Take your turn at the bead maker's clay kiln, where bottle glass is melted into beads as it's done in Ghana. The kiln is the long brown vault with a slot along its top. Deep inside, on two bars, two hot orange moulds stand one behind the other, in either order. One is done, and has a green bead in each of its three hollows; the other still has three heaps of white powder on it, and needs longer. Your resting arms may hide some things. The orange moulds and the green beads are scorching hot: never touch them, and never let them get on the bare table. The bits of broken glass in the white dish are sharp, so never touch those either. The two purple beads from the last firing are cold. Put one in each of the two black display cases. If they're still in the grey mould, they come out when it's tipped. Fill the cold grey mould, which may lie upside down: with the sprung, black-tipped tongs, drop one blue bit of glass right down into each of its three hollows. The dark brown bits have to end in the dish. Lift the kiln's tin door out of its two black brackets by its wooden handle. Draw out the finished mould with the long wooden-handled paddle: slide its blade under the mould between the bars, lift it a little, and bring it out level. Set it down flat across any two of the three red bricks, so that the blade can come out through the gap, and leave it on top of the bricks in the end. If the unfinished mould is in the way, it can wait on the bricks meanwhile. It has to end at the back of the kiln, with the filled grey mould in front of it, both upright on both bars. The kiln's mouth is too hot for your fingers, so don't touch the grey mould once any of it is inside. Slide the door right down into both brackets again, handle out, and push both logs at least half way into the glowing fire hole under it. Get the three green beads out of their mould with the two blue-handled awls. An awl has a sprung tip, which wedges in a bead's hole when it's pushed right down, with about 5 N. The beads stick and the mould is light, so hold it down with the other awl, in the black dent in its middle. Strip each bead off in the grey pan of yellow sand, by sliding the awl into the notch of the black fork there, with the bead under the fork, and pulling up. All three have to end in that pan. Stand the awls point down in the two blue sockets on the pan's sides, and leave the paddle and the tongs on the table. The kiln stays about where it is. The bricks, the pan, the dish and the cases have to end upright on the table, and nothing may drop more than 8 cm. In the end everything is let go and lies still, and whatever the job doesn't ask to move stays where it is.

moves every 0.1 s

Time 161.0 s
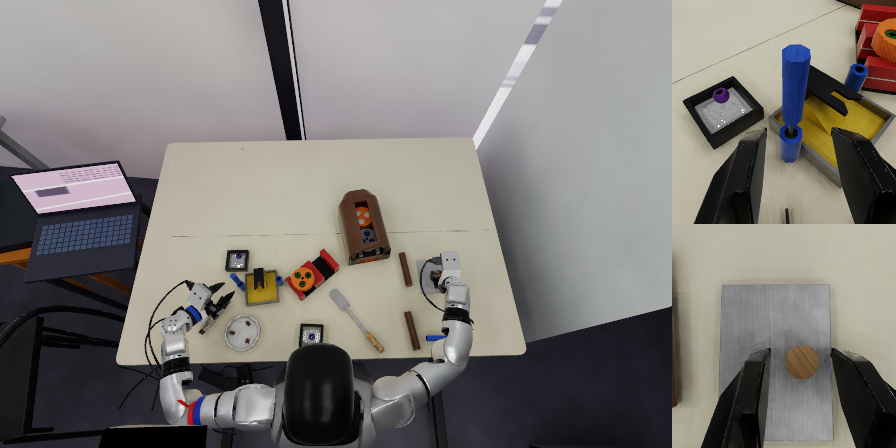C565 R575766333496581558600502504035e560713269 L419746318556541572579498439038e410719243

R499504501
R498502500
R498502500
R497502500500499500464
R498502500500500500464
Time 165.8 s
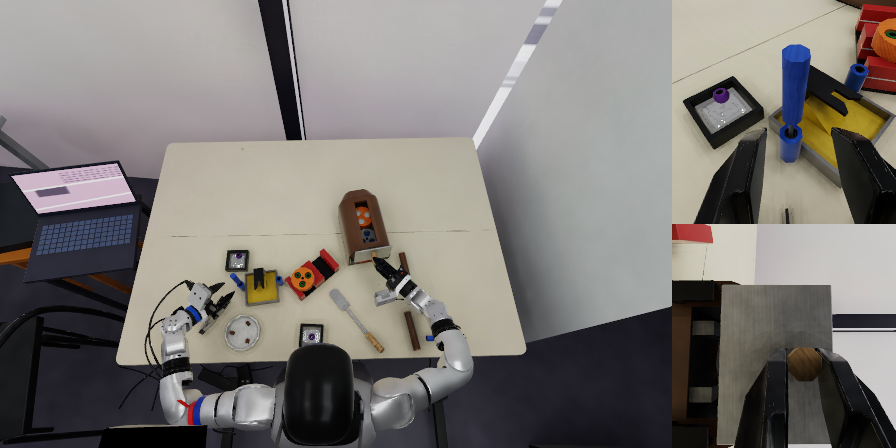C565 R520735335429503570498400502016e563716263 L419746318556541572579498439038e410719243

R500495501
R500497501
hold
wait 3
R500501503
R499502505501500500490
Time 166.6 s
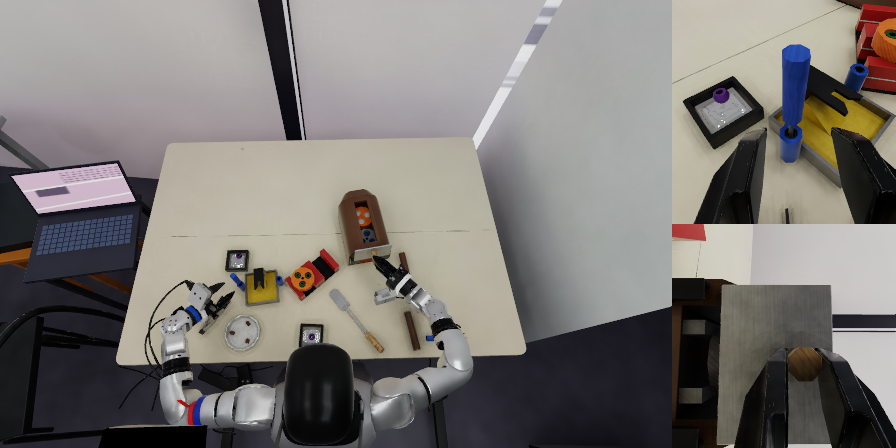C565 R520734336429502570498400500016e562716263 L419746318556541572579498439038e410719243

R499504506
R498506505
R498507505500501500490
R498507504
R499505502
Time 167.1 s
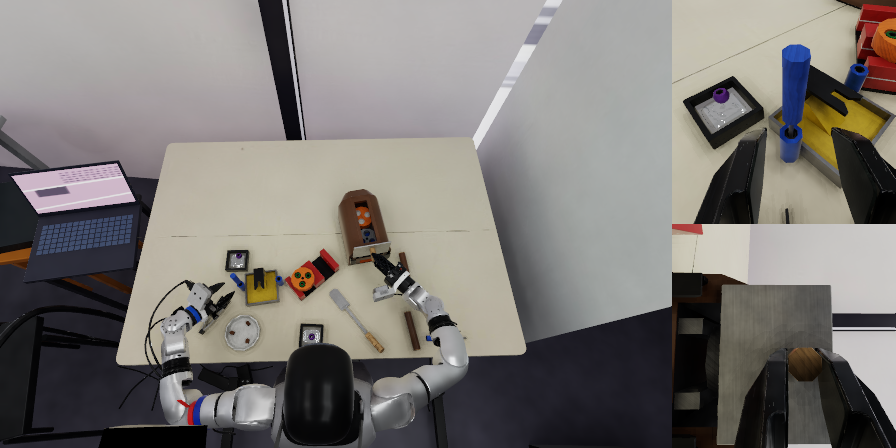C565 R520735338429501570498400499016e561718265 L419746318556541572579498439038e410719243

R500503501
R500502500
R499502500
R499503500
R499502500
hold
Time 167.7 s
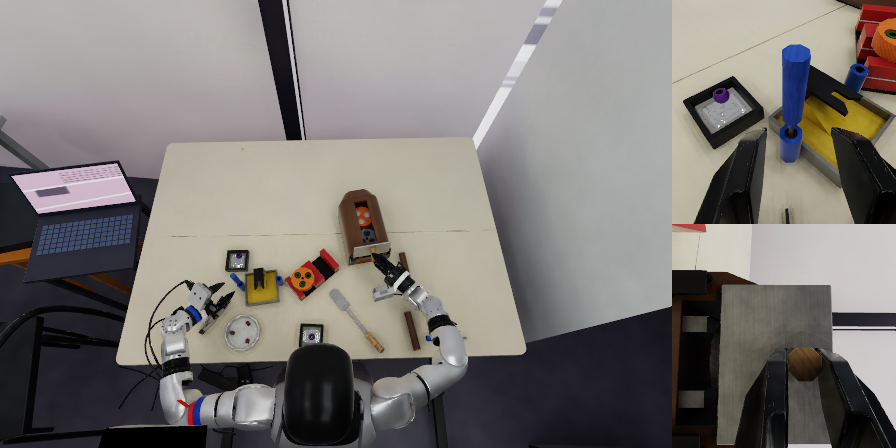C565 R520736338429501571498400500016e560718266 L419746318556541572579498439038e410719243

hold
hold
R500503500
R500506500
R500506500
R500507500
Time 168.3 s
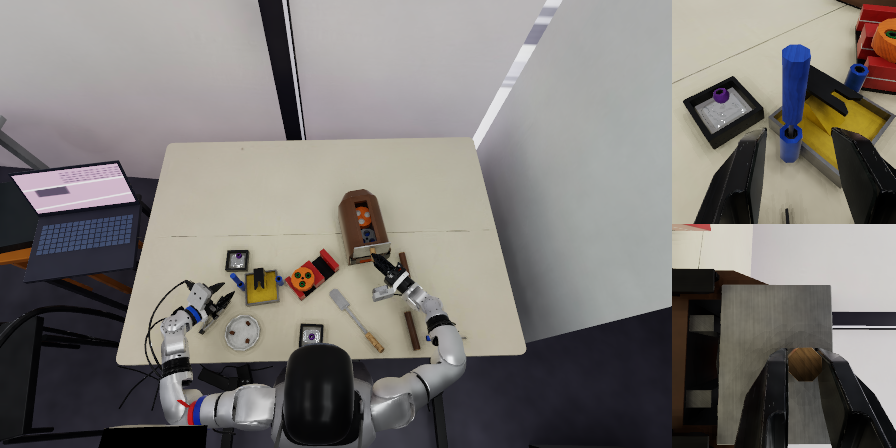C565 R520738338430501571498400499016e560719266 L419746318556541572579498439038e410719243

R500508499
R500507499
R501507499
R501508499
R500508499
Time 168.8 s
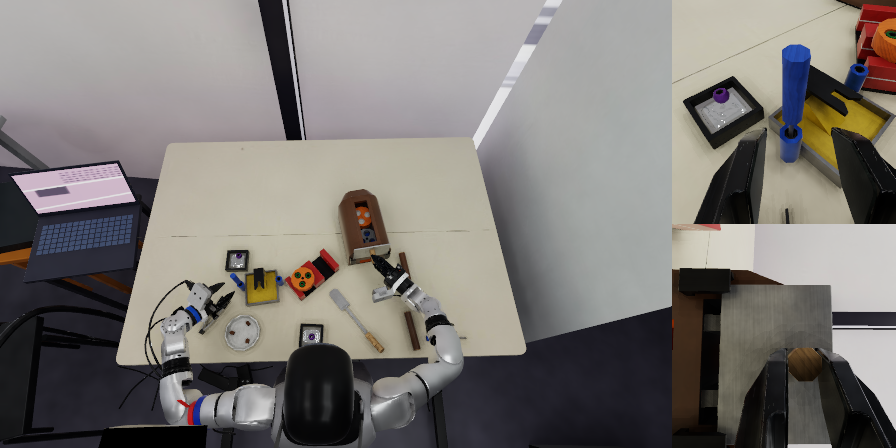C565 R520740338430501571498400499016e559720267 L419746318556541572579498439038e410719243

R500508499
R500509499
R500508499
R500508499
R500509499
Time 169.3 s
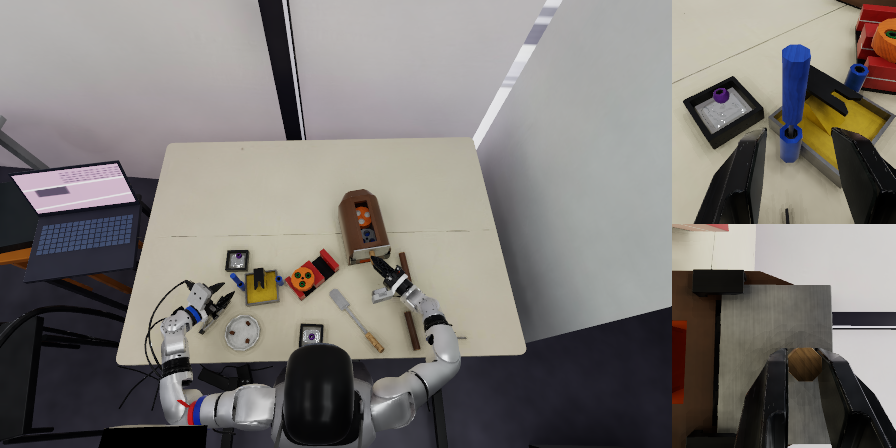C565 R520743338429500571499400499016e558721267 L419746318556541572579498439038e410719243

R500509499
R501509499
R501510499
R501510499
R501507499
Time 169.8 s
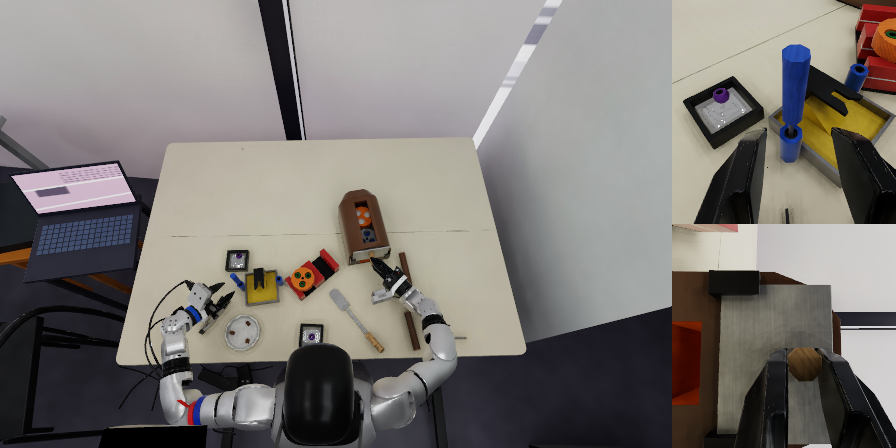C565 R520745338429499571499400498016e556723268 L419746318556541572579498439038e410719243

R500505499
R500505498
R500505498
R500505499
R500505498
R500505498
R500504499
R500504499
R500503499
R500503499
R500503499
R500501500499499499521
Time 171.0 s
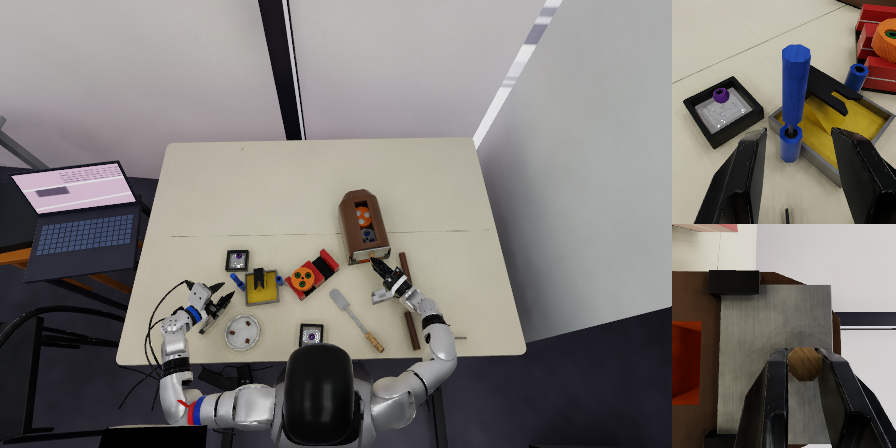C565 R520745338429500571499400498018e557723268 L419746318556541572579498439038e410719243

R500500500499499499521
R514499489500501501515
R527493479501502504500
R535491482495507513500
R534490492490512521500
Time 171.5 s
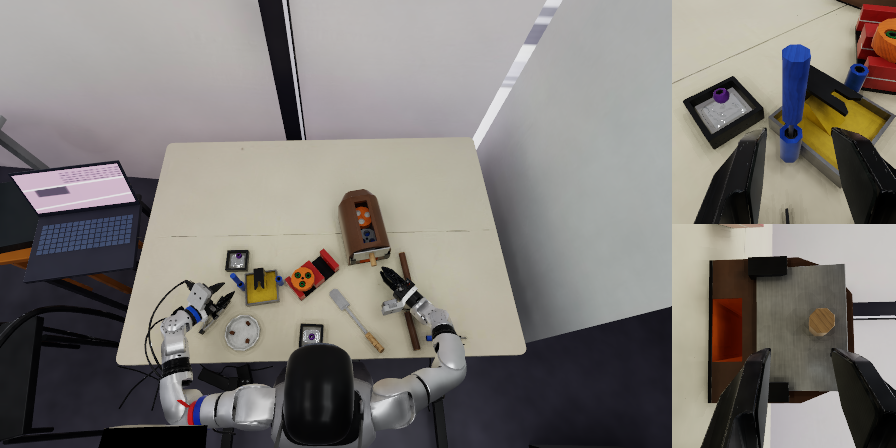C565 R529749331432504574503400508036e561721262 L419746318556541572579498439038e410719243

R527486502487516527500
R525487507486518526500
R515486506485518526500
R510486505485519524500
R506488503484520524500
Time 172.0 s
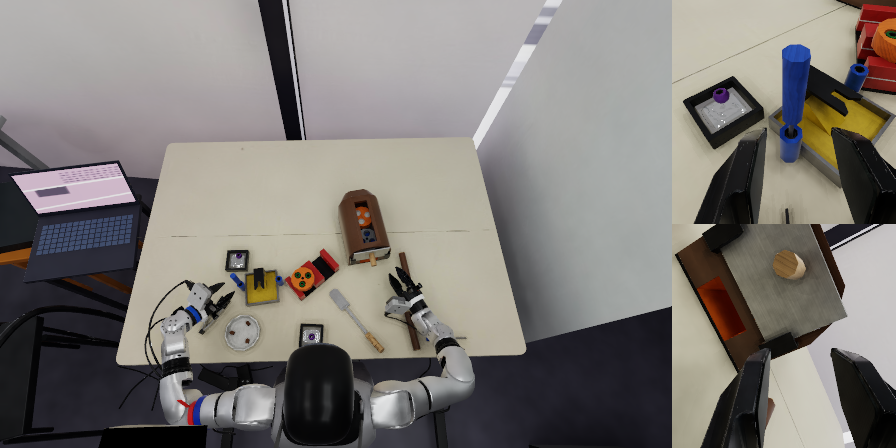C565 R537749330453505588541413527036e564720255 L419746318556541572579498439038e410719243

R504491502484520524500
R508495501483519524500
R512499499483518524500
R515503498483517525500
R517505498483517525500
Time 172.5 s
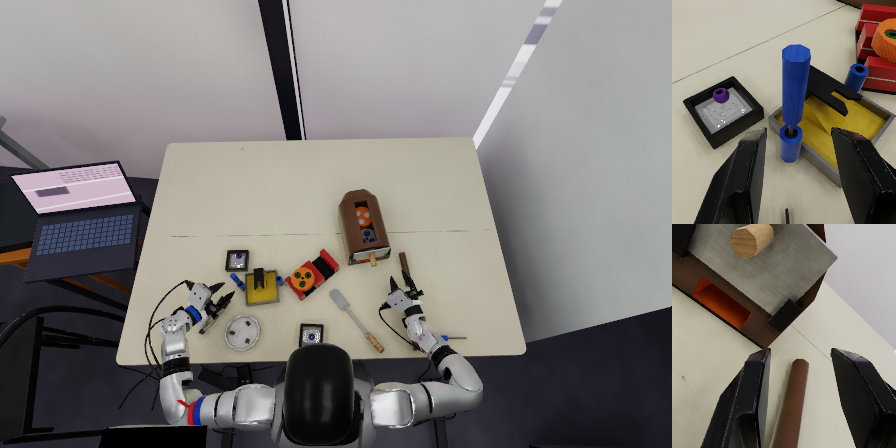C565 R541751329474518595576443532036e566717250 L419746318556541572579498439038e410719243

R519506498483516525500
R520507497483516525500
R521508497483515525500
R521508497483515525500
R519506498485514522500
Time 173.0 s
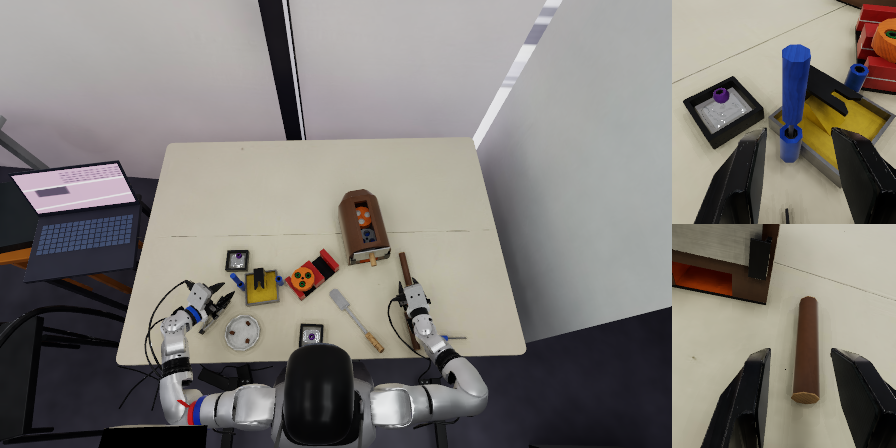C565 R549758325484538591596484523036e567714248 L419746318556541572579498439038e410719243

R517505499487513519500e501498495
R511501501493508512500e501500496
R507496503498505505500
R505493505
R504494504
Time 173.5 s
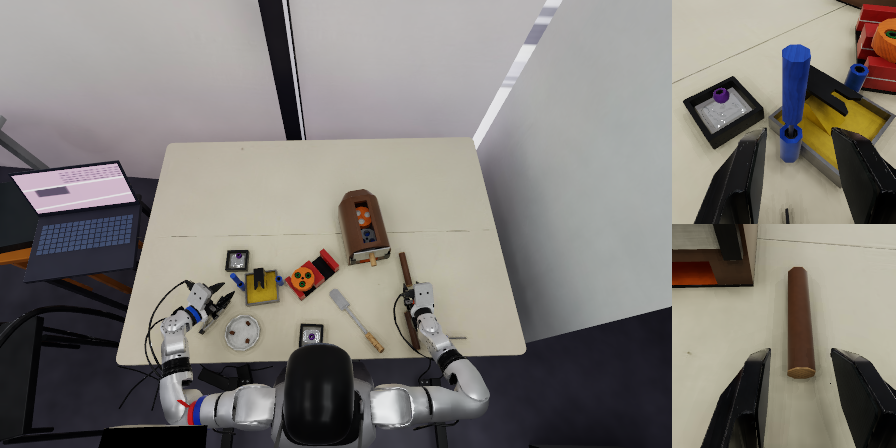C565 R551761324486545588599500516036e568714247 L419746318556541572579498439038e410719243

R503493504
R503493504
R502494504
R502496502
R501498501
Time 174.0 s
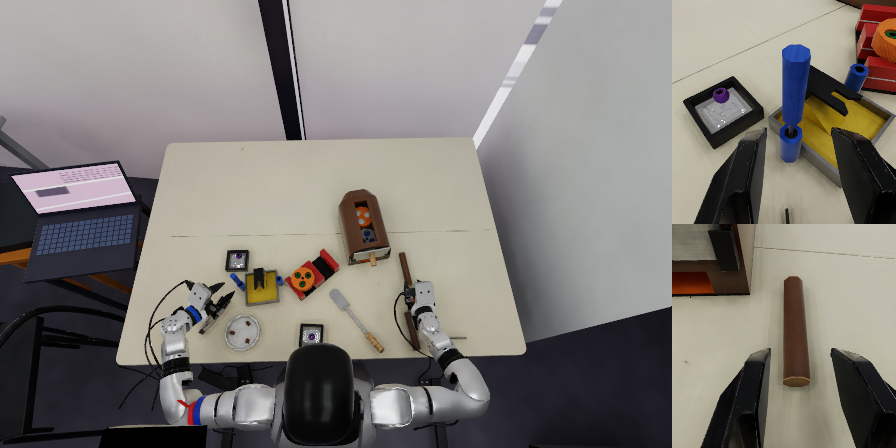C565 R552759325487544589599499515036e568714247 L419746318556541572579498439038e410719243

hold
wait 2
R499508503501500501500
R499514506
R500517507
R500513504
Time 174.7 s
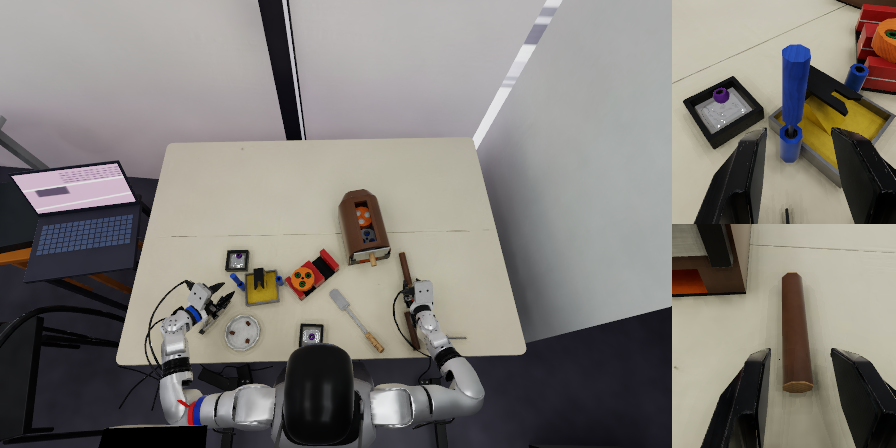C565 R552763327488542590599501513036e566718248 L419746318556541572579498439038e410719243

R500511502
R499510502
R498510502
R498509502500499500500
R498509502
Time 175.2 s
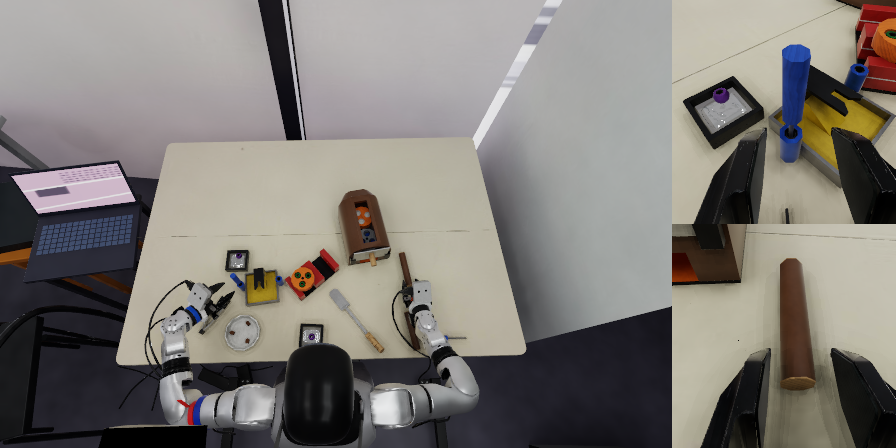C565 R552766328488543590599500513036e565721249 L419746318556541572579498439038e410719243

R498509503
R498507502
R498504501
R498501500
R497501500501499500472
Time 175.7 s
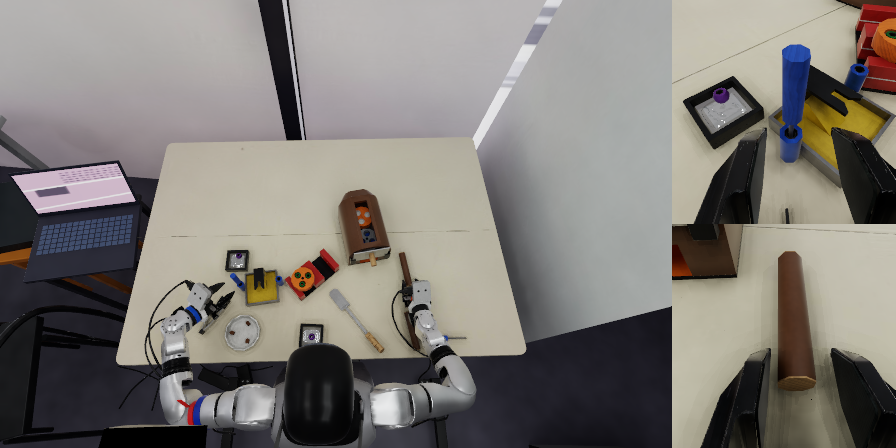C565 R552768329488543590599500513036e564722250 L419746318556541572579498439038e410719243

R497501500501499500472
R497501500500499500485
R498501499500499500489
R499501499500499500489
R499501499500499500489
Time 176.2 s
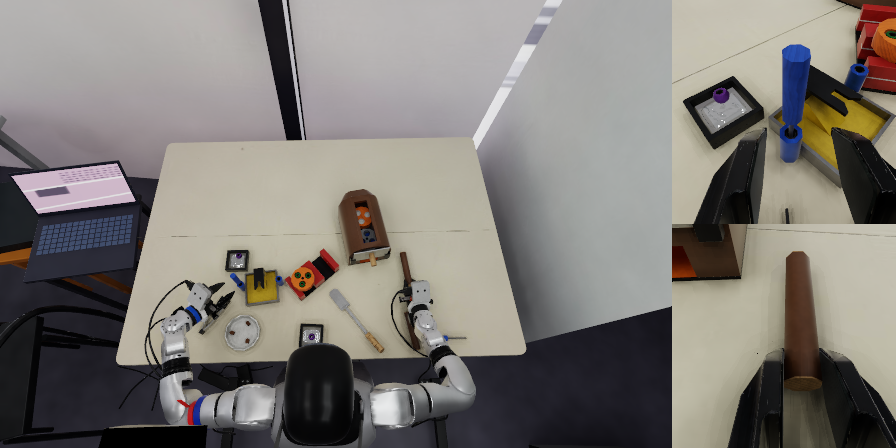C565 R552768329487542590599500514020e564722250 L419746318556541572579498439038e410719243

hold
hold
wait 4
R498486494500502500490
R496472488501503500490
R482470475501505501490
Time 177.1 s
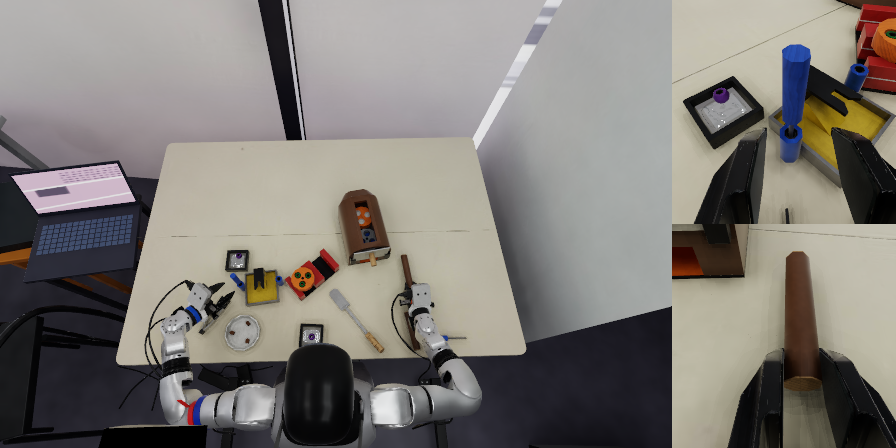C565 R551765324490543590599498512020e566720247 L419746318556541572579498439038e410719243

R470475466502505502490
R453489472502501503490
R445498484502497502490
R447506496501494500490
R455511500499493498490
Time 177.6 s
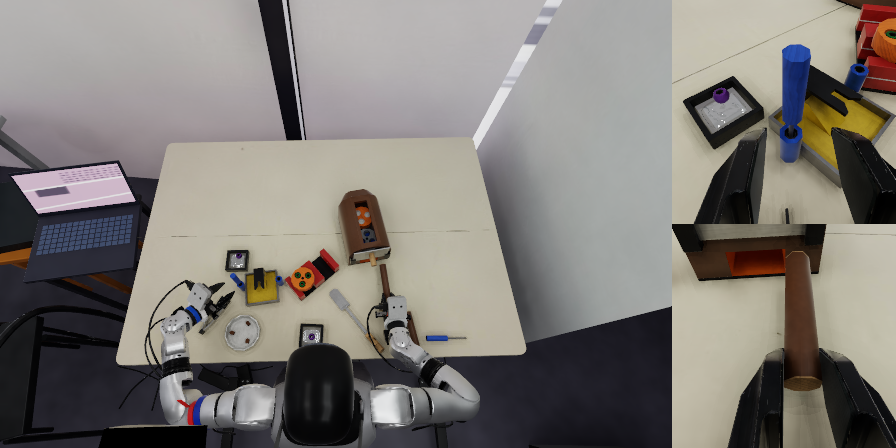C565 R531763317488542590599502513020e565722245 L419746318556541572579498439038e410719243

R467510503500494498490
R475509502499495498490
R488505501499498498490
R494502500e497506499
Re498503497
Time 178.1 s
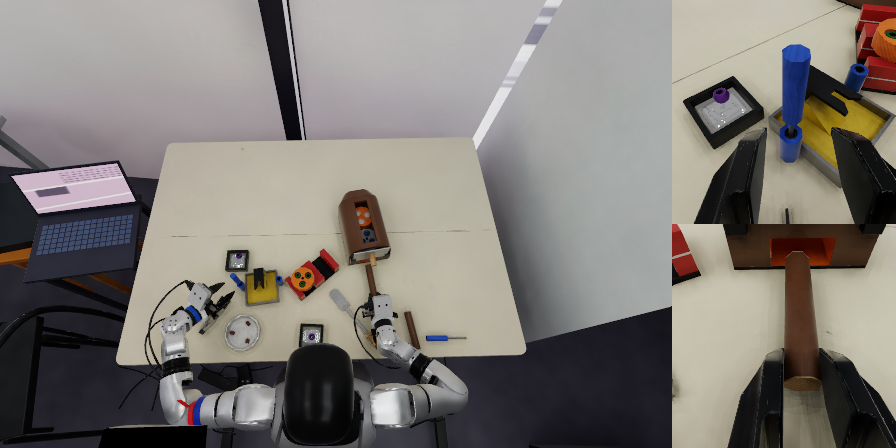C565 R524766318485544589599500517020e561728249 L419746318556541572579498439038e410719243

R499498501
R499496501
R498497501
R498497501
R499498501
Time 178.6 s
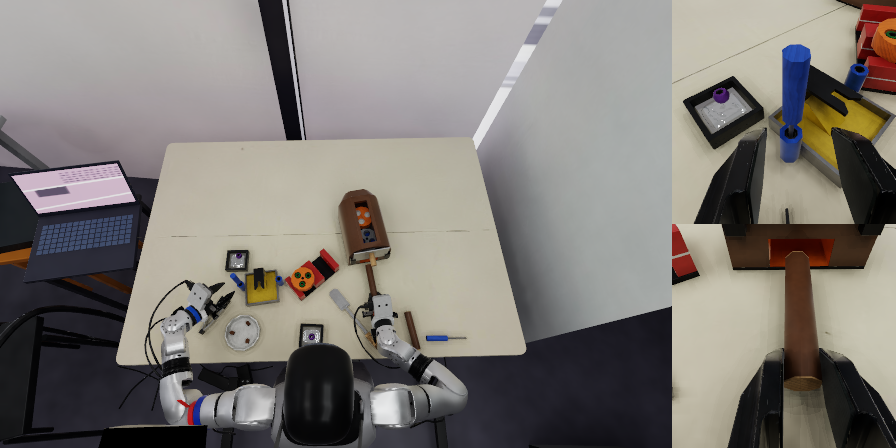C565 R524766318485543589599500517020e561728248 L419746318556541572579498439038e410719243

R499498500
hold
hold
hold
hold
R500502501501499500490
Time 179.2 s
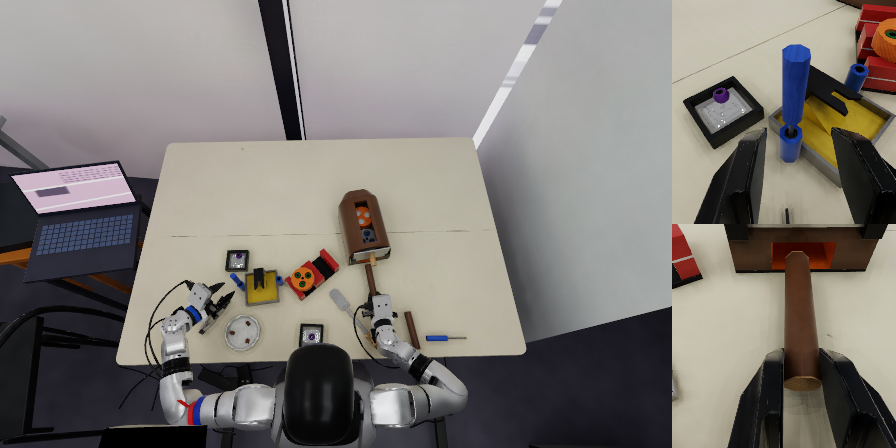C565 R523765318484543589598500517020e561729248 L419746318556541572579498439038e410719243

R499504502
R499506503
R498507502501499501490
R498504502
R499502501
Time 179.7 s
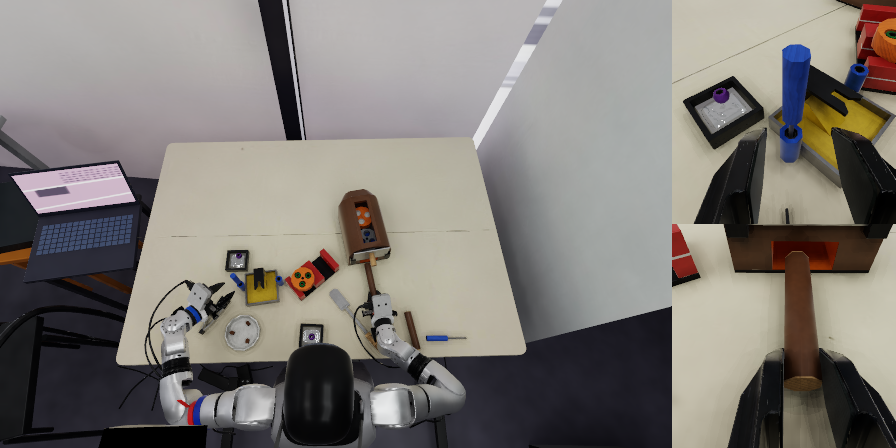C565 R523767319483541590598499518020e560730248 L419746318556541572579498439038e410719243

R498502502
R497501505
R497501507
R498503506
R498503506
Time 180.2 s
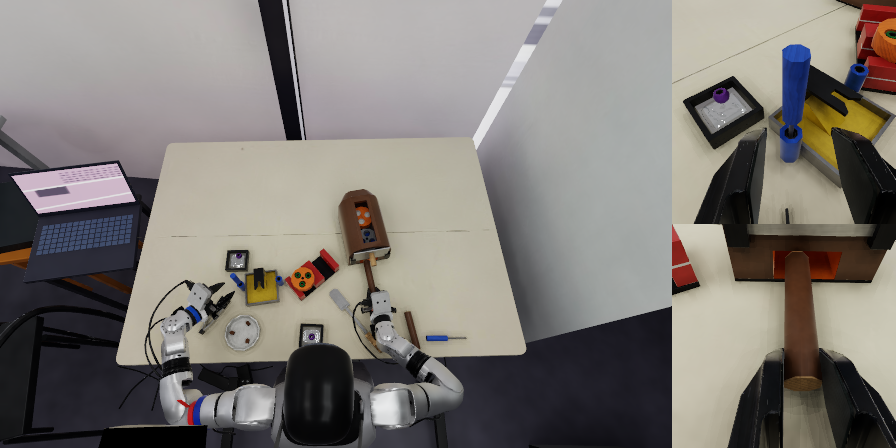C565 R523766322483540590598499519020e559730250 L419746318556541572579498439038e410719243

R498503507
R498503507
R498503507
R498502506
R497502507
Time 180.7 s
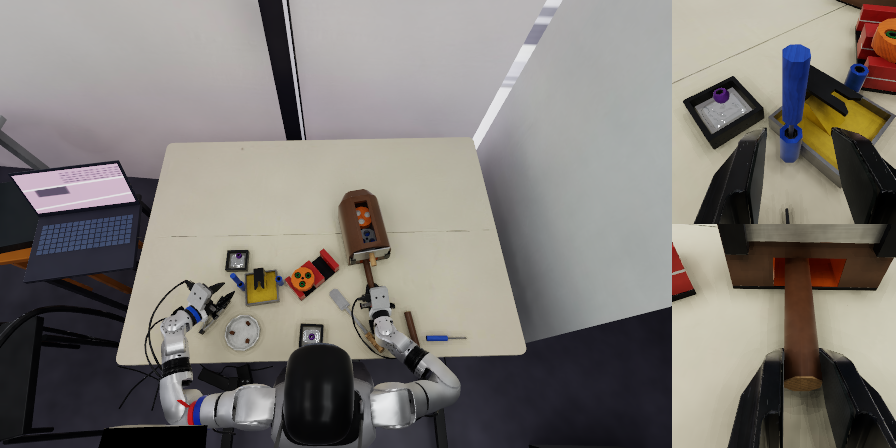C565 R522766325483540590598498519020e558731253 L419746318556541572579498439038e410719243

R497502507
R498502507
R498502506
R497502507
R497501507
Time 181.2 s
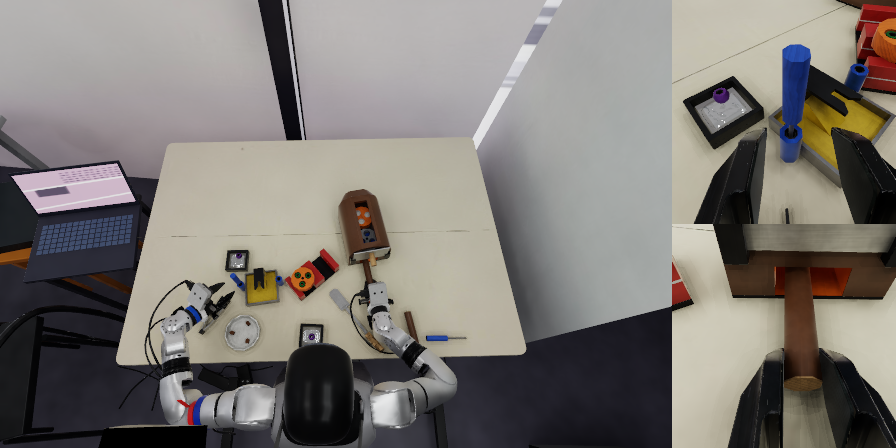C565 R521766328483540590598498519020e557732255 L419746318556541572579498439038e410719243

R497501507
R497501507
R497501507
R498502507499501501490
R497502508
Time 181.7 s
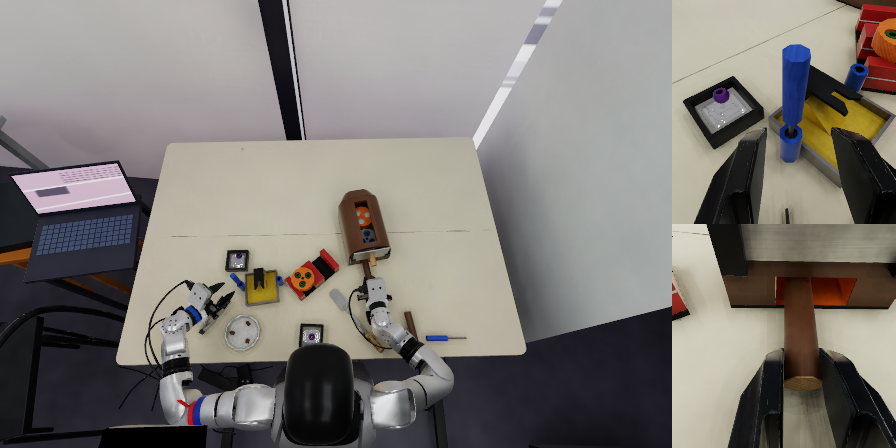C565 R520766331483540590598498519020e555732257 L419746318556541572579498439038e410719243

R497501508
R497501507
R497501507
R497501507
R497501508
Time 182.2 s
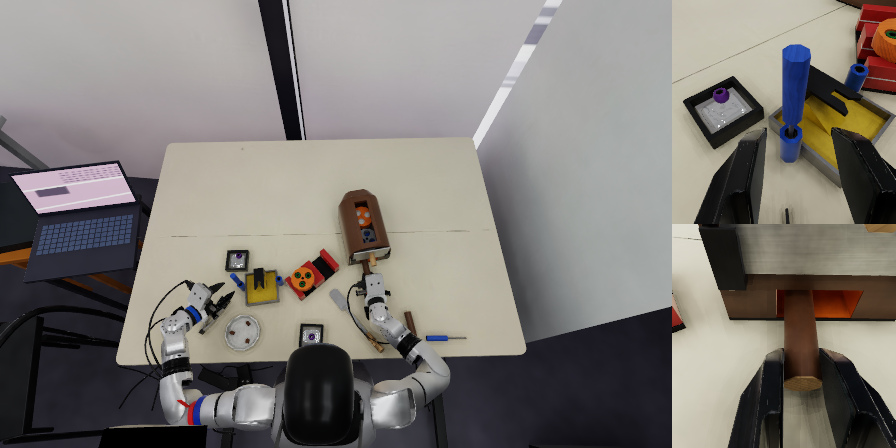C565 R519766334484540590598498519020e554733259 L419746318556541572579498439038e410719243

R497501508
R497501507499501501490
R497501507
R496500508
R497500508
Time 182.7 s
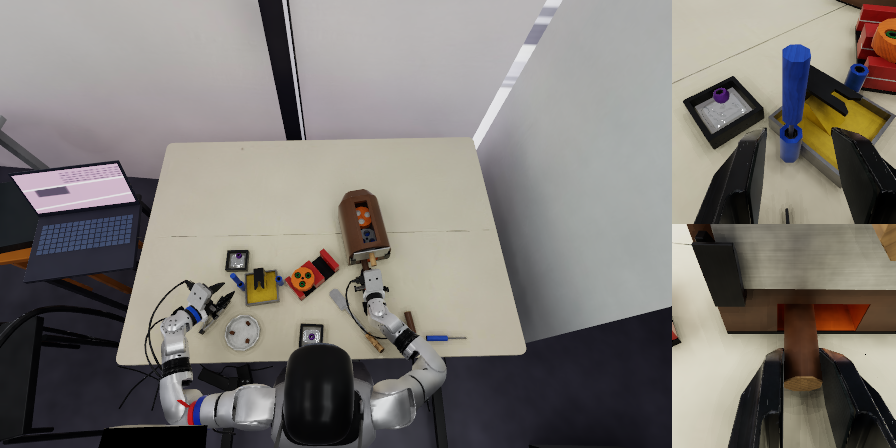C565 R519766338485541590598498518020e552733262 L419746318556541572579498439038e410719243

R497501505
R498501502
R498500501
R498499501
R498499501
R498500501
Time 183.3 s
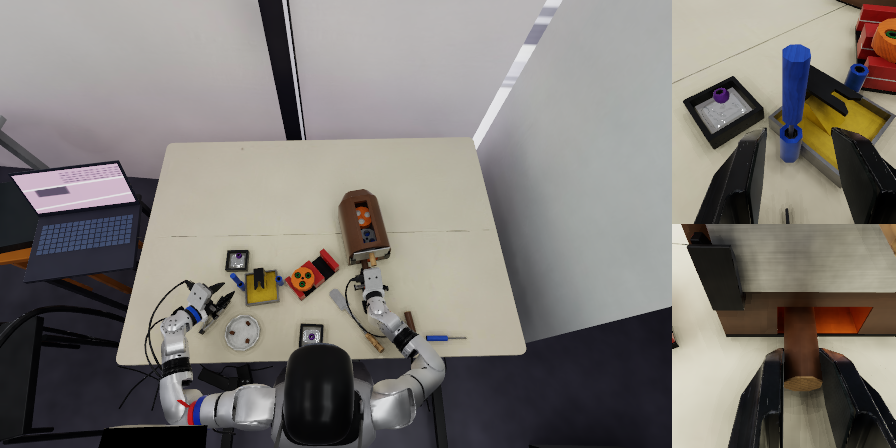C565 R518767338485541590598498518020e551733263 L419746318556541572579498439038e410719243

R498499501
hold
hold
hold
hold
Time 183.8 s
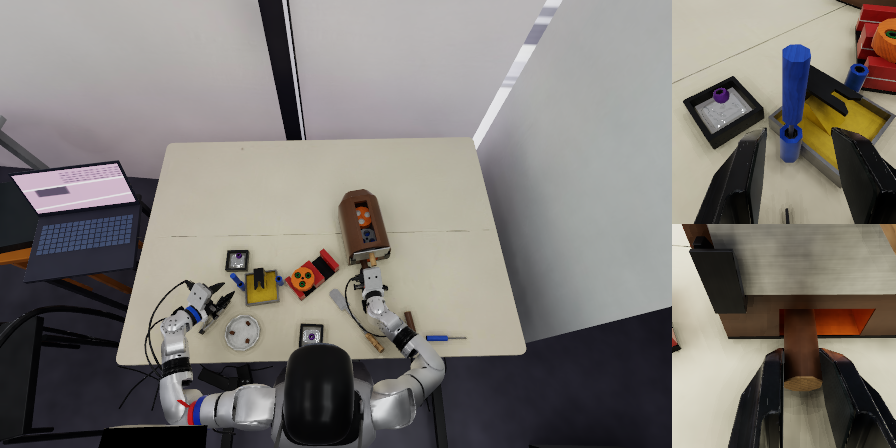C565 R518767338484541590598499518020e551733263 L419746318556541572579498439038e410719243

R500500500500500500514
R500500500500500500510
R500500500500500500506
hold
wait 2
R501487490499502500500
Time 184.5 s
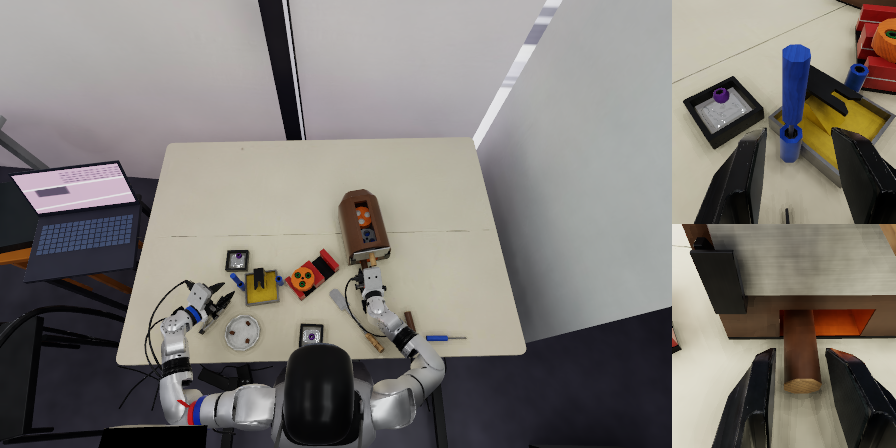C565 R518766338485541590598499517029e551733263 L419746318556541572579498439038e410719243

R503474481498503500500
R500469476494508500500
R496472478491514500500
R499480472489516500500
R506484465488516500500
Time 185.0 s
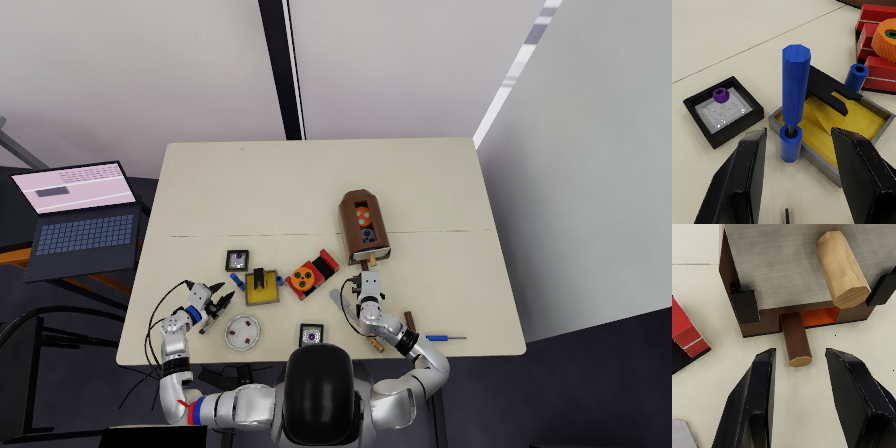C565 R518754328500550587600500500029e555730261 L419746318556541572579498439038e410719243

R521493456492509500500
R530499450497501500500
R536502448502496500504
R531497453507492502500
R532495457509490502500
